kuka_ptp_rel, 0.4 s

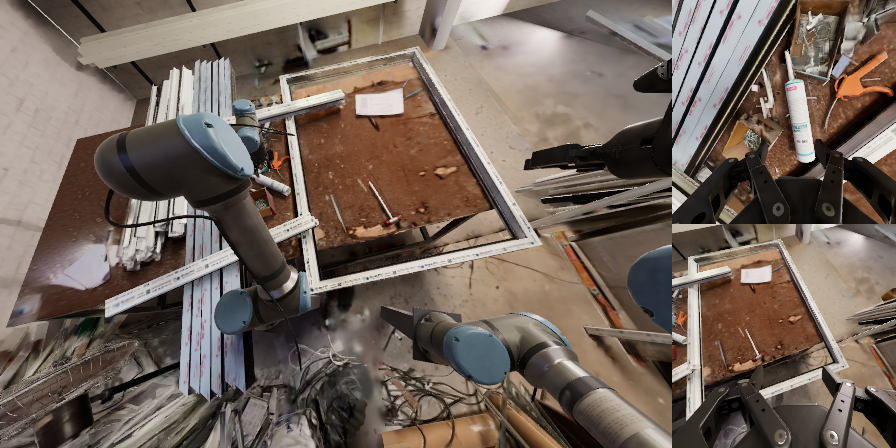R joints -72 -55 -110 -78 82 14, 379 -368 568, 48 0 -87, 2 -100 1, 87. L joints -66 -125 -92 -61 102 -38, 599 493 152, -18 15 -97, 86 -47 -22, 74. Camera 84 -5 904, 35 12 -93, 14 -99 -8

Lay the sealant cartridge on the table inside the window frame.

L: PTP_REL {A1 0.30, A2 -10.37, A3 11.03, A4 -6.06, A5 -0.35, A6 -7.64}
L: GRIP(74.2)
